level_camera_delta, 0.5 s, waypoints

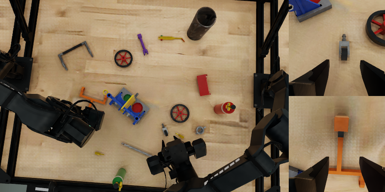R -214 705 34, 8 99 10, -96 5 28, 38. L 85 713 -67, -23 76 60, 94 2 34, 37. Camera 756, 0 99 12, 100 0 0

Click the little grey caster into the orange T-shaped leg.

R482493452515451463501 L500500500500500500499
